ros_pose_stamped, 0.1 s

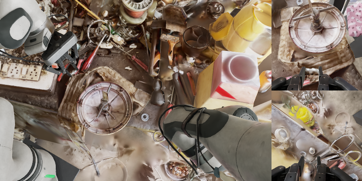R 384 -109 63, 16 22 -96, -79 61 1, 30. L 347 364 112, -5 -41 -91, -97 24 -5, 31. Camera 46 -60 1013, 35 19 -92, 48 -88 0
right_pose: {position: {x: 0.3843, y: -0.1088, z: 0.0632}, orientation: {x: -0.435, y: 0.890, z: 0.063, w: 0.121}}
right_gripper: {position: 0.0303}
left_pose: {position: {x: 0.3468, y: 0.3641, z: 0.1122}, orientation: {x: 0.599, y: -0.772, z: 0.149, w: 0.151}}
left_gripper: {position: 0.0307}

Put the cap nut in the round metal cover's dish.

right_pose: {position: {x: 0.3837, y: -0.1098, z: 0.0648}, orientation: {x: -0.436, y: 0.889, z: 0.061, w: 0.122}}
right_gripper: {position: 0.0307}
left_pose: {position: {x: 0.3302, y: 0.3257, z: 0.0953}, orientation: {x: 0.614, y: -0.761, z: 0.133, w: 0.164}}
left_gripper: {position: 0.0000}
